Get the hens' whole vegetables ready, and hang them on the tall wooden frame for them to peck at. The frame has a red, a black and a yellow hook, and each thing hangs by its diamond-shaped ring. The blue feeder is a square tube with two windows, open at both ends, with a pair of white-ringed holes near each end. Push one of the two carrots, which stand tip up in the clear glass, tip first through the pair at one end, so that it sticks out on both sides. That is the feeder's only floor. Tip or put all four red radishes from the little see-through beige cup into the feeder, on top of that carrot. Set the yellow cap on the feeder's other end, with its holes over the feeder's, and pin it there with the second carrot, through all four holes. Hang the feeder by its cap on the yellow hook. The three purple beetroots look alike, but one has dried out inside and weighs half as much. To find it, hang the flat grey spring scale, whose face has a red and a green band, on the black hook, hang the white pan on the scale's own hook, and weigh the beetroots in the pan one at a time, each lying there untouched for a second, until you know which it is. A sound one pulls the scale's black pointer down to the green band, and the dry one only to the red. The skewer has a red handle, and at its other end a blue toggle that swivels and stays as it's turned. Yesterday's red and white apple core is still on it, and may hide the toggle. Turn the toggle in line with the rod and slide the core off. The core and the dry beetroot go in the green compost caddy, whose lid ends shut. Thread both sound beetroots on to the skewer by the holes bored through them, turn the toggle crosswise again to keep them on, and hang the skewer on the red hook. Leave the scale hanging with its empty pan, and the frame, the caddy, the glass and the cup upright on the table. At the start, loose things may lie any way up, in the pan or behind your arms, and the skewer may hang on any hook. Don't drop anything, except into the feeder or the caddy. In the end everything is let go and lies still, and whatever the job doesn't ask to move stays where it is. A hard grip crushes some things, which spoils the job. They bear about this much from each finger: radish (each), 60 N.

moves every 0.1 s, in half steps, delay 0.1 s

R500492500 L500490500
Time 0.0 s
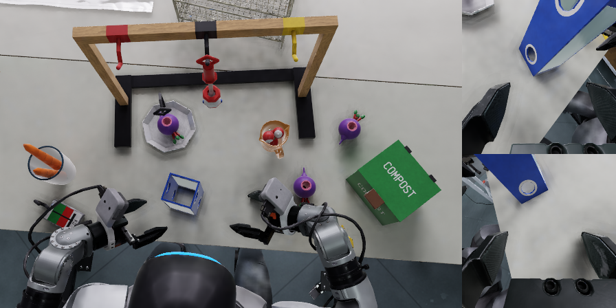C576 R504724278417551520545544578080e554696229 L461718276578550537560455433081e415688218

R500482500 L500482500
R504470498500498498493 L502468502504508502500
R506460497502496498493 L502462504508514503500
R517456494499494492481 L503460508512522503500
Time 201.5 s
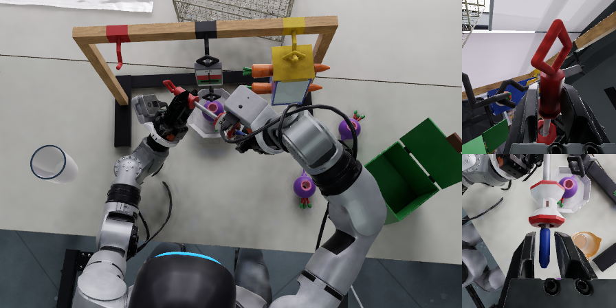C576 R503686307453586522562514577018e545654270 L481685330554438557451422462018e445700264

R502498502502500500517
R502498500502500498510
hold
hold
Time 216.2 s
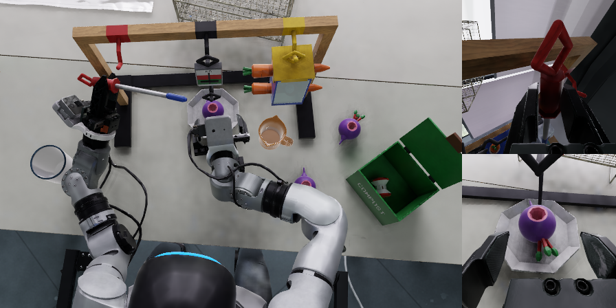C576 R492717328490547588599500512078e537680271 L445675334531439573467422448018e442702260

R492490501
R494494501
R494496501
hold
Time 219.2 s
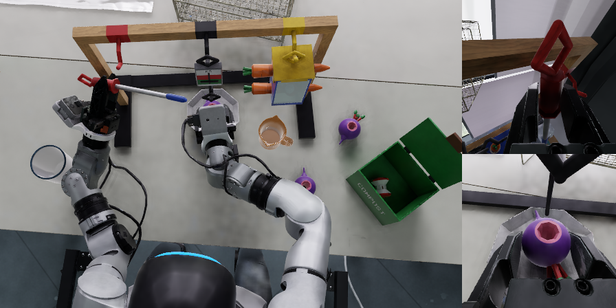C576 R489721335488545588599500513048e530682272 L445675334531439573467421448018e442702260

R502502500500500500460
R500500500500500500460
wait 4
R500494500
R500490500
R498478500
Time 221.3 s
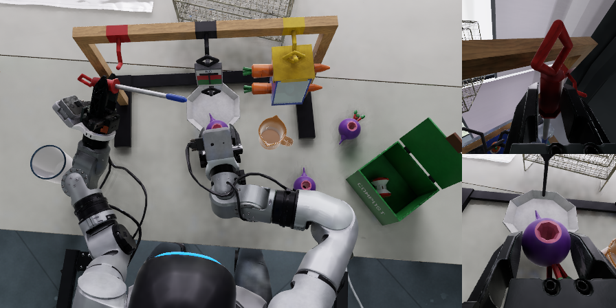C576 R492708318488544589599499514048e542679268 L445675334531439573467421448018e442702260

R503460470528482503490
R504456483537480504490
R503454488539478504490
R503452492543476504490
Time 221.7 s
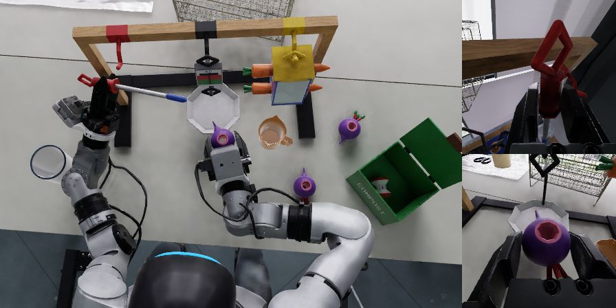C576 R494703314481532593598497521048e548679265 L445675334531439573467421448018e442702260

R503450490543476504490e533504464
R503452490543474504490
R503446492545474503490
R504444496546476501490
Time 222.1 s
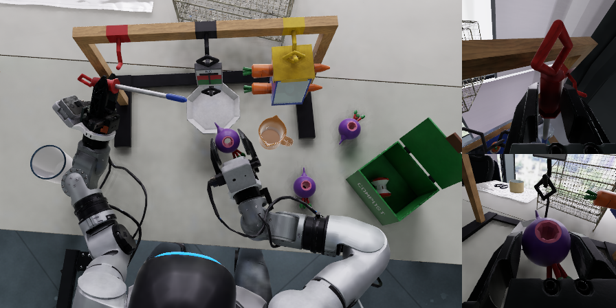C576 R496696312466507594593490534048e554680258 L445675334531439573467421448018e442702260

R505450493544478501490
R507454491542478500490
R509456491542478500490
R509458491542478500490
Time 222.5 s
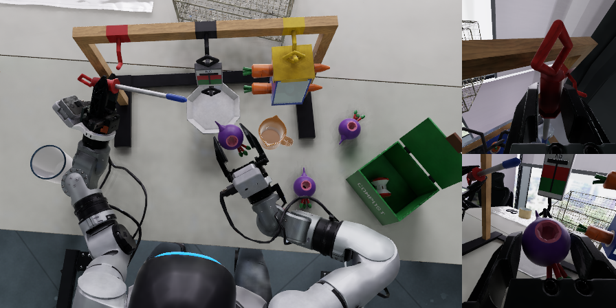C576 R498688312454484587588480543048e557679254 L445675334531439573467421448018e442702260

R511458491542478500490
R515456490542478498490 L512498495500504502490
R515456488542478498490 L521494490500508502490
R517458486542480496490 L542486480500520504490
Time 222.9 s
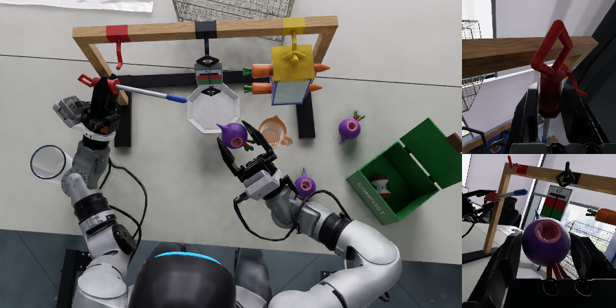C576 R499682310441465573581467549048e558679253 L446675333532439573467421448018e442702260

R517458486542480496490 L559478472500528504490
R516458482540478496490 L573474466502538504490e525498509
R518458482540478496490e493508507 L579472466502544504490e526494517
R515468488526486497490e494508503 L554478476502532502490
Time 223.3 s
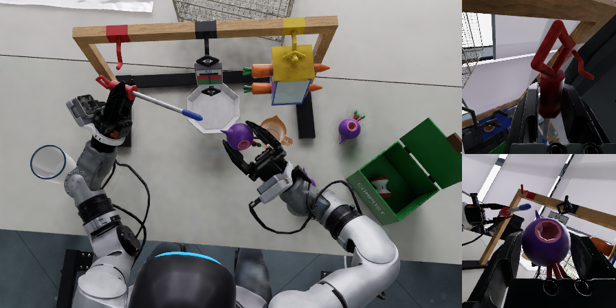C576 R501676307431452554572451550048e557679254 L456672329546441566461419455018e444703260

R518466484526486497490 L548482481502532500490
R522462476530482495490 L558480482502538498490
R529456465533478493490 L569478485504546498490
R528458461531480493490 L563480487504544498490
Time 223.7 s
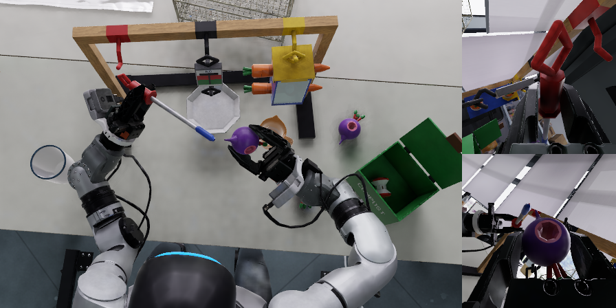C576 R503671304423448536563440549048e557679255 L465669326560441554454420463018e446701264

R523466469524486496490 L548488493502534496490
R519472474518490498490 L540496496500526498490
R520474478514492499490 L530496499500520498490
R520476480512492499490 L526496499502518498490
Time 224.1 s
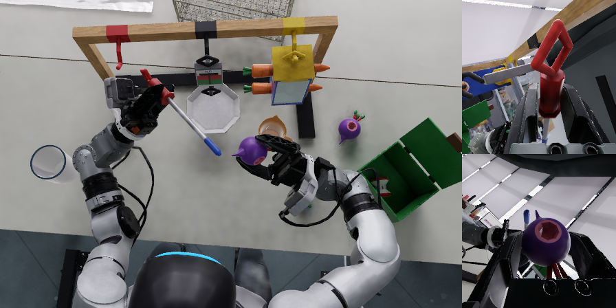C576 R505667297417448520555431546048e557677256 L473667325568439541446421472018e444696269

R517478486510494499490 L522496500502514498490
R515482490506498499490 L520496500502512500490
R517482492504500502490 L518494498502510498490
R515480490504498504490 L516494498502510498490
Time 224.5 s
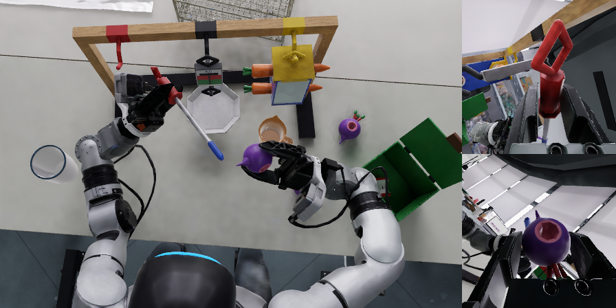C576 R507665294414451513549426545048e558675256 L477667325571439535444421476018e444694271

R515478490505498506490 L514494501502510498490
R517476494505500508490 L510494501500508498490
R514478499505500506490 L506494501
R512482503503502508490 L504492500
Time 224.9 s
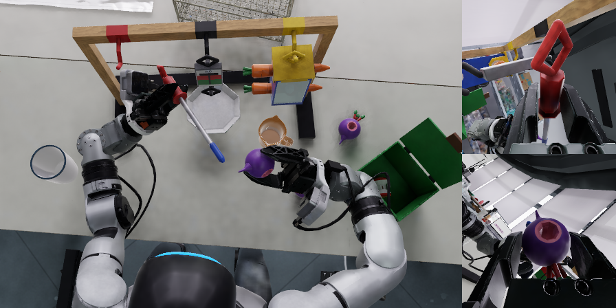C576 R507664292413452510547424545048e559675254 L479667325573439531443421478018e443691273

R511484505501504508490 L502492500
R511486505501504508490 L502490500
R509488505501504506490 L500488500
R509490505499504506490 L500490500
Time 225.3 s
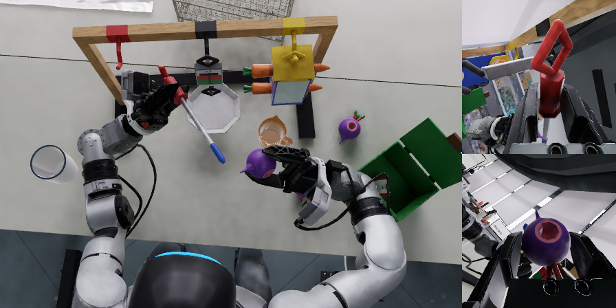C576 R508663292414451509548424544048e559676254 L479667325573439531442421479018e443691273

R506494503 L500494500
R502496504
R500500502
hold
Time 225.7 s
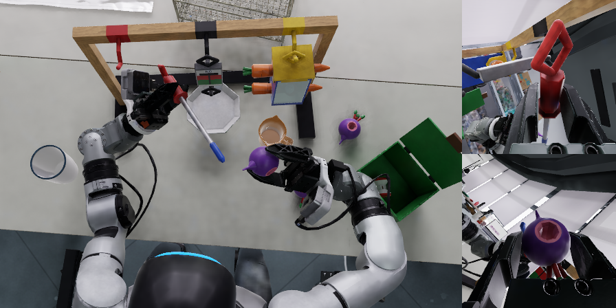C576 R509662292415449510550425544048e559676253 L479666325572438531442422479018e443691273

hold
hold
hold
R493500493
R487498487
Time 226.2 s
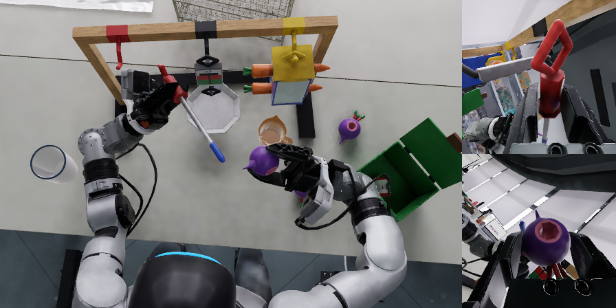C576 R509662292415448511551426544048e559676253 L479666325572438531441422479018e443691273

R475494474
R468490467500502496490
R462490468
R463488472
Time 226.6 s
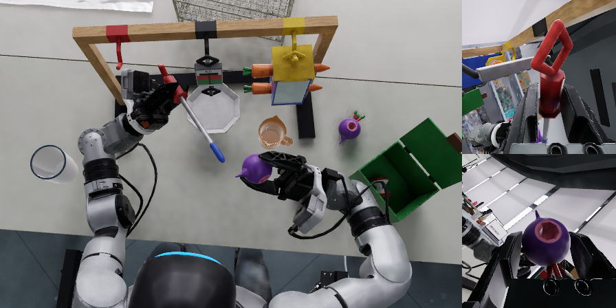C576 R505662288415449513551427545048e561677249 L479666325572438531441422479018e443691273

R466492481
R471496487e499514492
R473498493e496516496
R475498494
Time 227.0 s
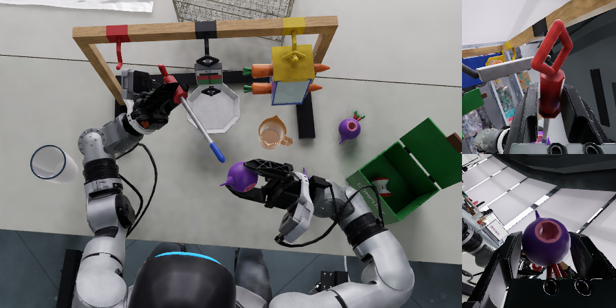C576 R500660286415449513551426545048e562678247 L479666325572438531441422479018e443691273

R482500500
R486502505
R487502511
R488506517
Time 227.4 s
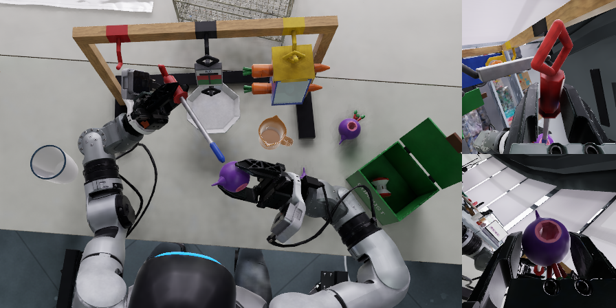C576 R497660286415449512551426544048e561680247 L479666325572438531441422479018e443691273

R491508513
R493506513
R491504511
R489504515
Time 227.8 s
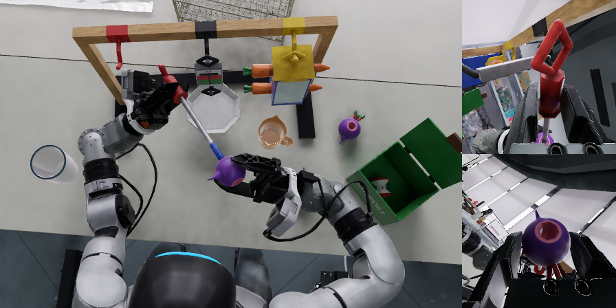C576 R495661288415449512551426544048e559681249 L479666325572438531441422479018e443691273

R493504511
R493504511
R495502509
R495500507
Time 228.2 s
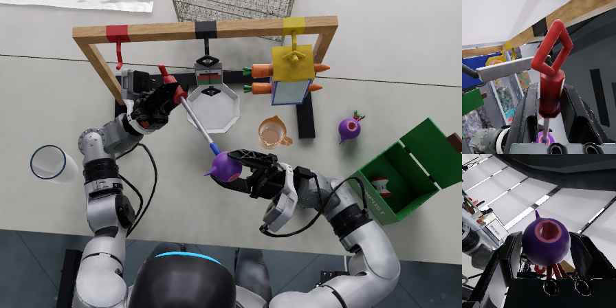C576 R494661290415449512550426544048e558681251 L479666325572438531441422479018e443691273

R498500504
hold
hold
hold
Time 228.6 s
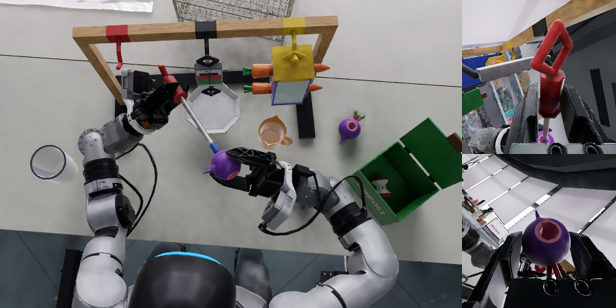C576 R494662291414450513550425544048e558682252 L479666325572438531441422479018e443691273

hold
hold
hold
R496500504
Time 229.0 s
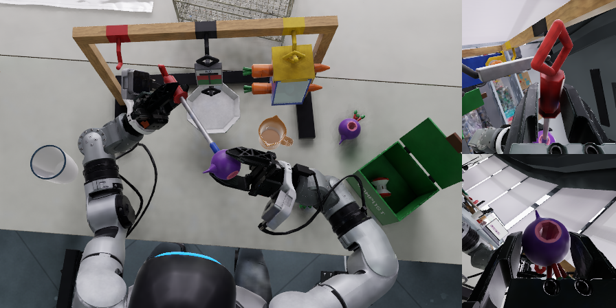C576 R494661291414450512550426544048e557682252 L479666325572438531441422479018e443691273

R495502509
R490504517
R487504526
R479506534
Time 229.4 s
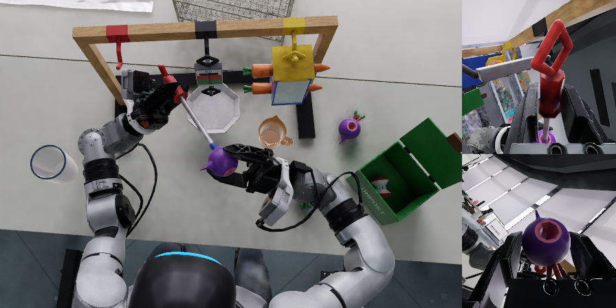C576 R492661293415449512550426544048e556682254 L479666325572437531441422479018e443691273

R478508540
R476510543
R478510542
R478508540
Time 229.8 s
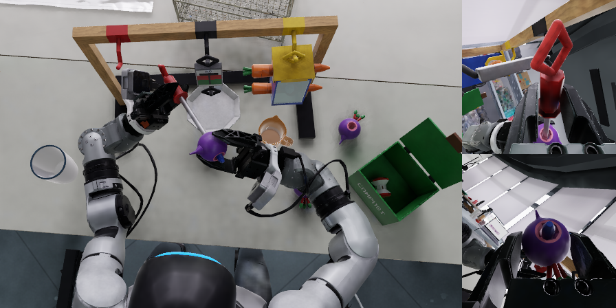C576 R488663299415449512550426544048e550684260 L479666325572437530441422479018e443691273

R480508540
R483508532
R489506527
R493504515
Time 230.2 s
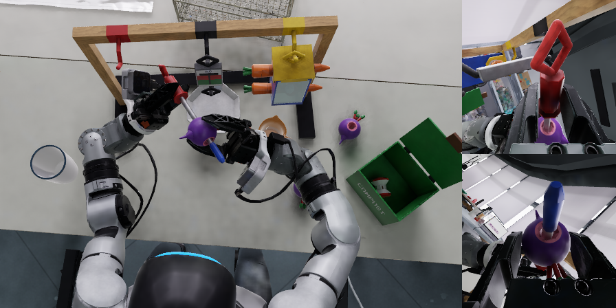C576 R484664306415449512550426545048e544684265 L479666325572438531441422479018e443691273

R497502508
hold
hold
hold
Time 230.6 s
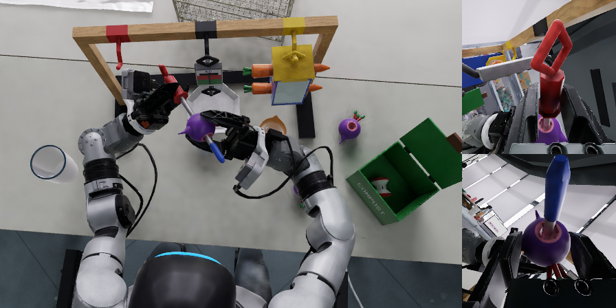C576 R484665307414450513550426544048e542684266 L479666325572438531441422479018e443691273

R498496498
hold
R500498498500500500514
R500498500500500500514
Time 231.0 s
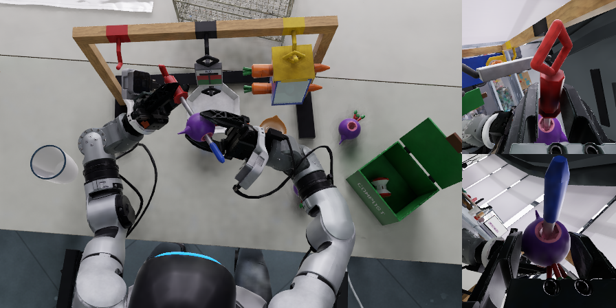C576 R484664307414450512550426544048e542684266 L479666325572438531441422479018e443691273

R500500500500500500511
hold
R500504502
hold
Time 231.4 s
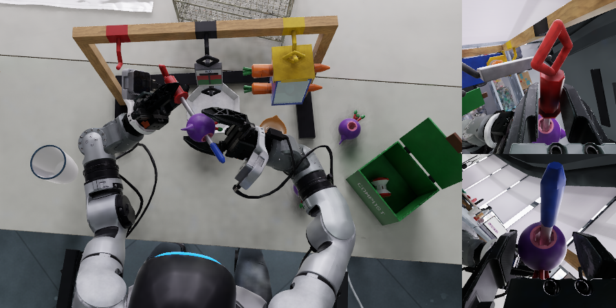C576 R484664307415449512550426544059e542684266 L479666325572438531442422479018e443691273

hold
R502504500500500500511
R504506500500500500511
R516512496500500500506
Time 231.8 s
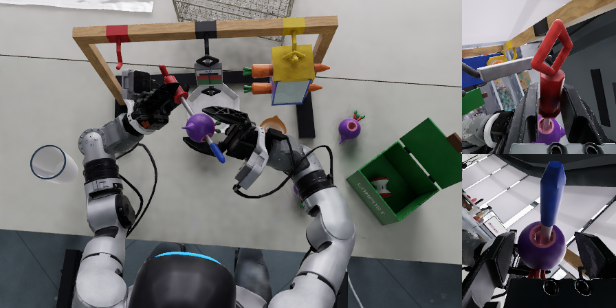C576 R484664307415449512550426544067e542684266 L479666325572438531442422479018e443691273

R526516495
R540524494
R548530495496504500500
R550532493492508505500e517526468
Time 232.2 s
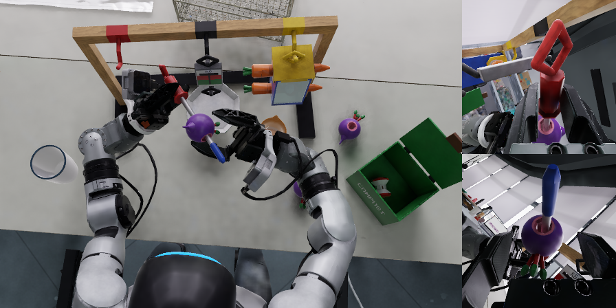C576 R487666306414449512550426544070e542685265 L479666325572438531442422479018e443691273

R547530491489512507500e520532460
R541522492485518514500
R535520490483522512500
R531524489481526512500
